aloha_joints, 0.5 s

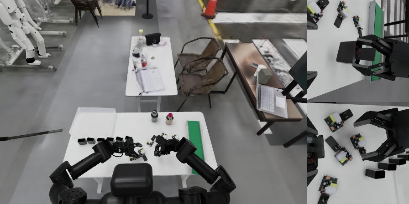R joints -23 -51 39 -119 -17 49 48, 407 -130 142, 16 60 -78, 97 -25 0, 55. L joints -36 41 -64 -97 30 16 -37, 407 -18 127, 4 -86 -51, -100 -5 -1, 69. Camera -62 -56 1307, 62 -4 -78, -3 -100 3
[-0.633, 0.710, -1.119, -1.697, 0.528, 0.274, -0.654, 0.65, -0.400, -0.896, 0.687, -2.083, -0.292, 0.862, 0.839, 0.52]

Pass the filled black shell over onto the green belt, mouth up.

[-0.520, 0.761, -1.043, -1.810, 0.618, 0.390, -0.353, 0.65, -0.311, -0.909, 0.501, -2.024, -0.393, 0.956, 0.710, 0.14]
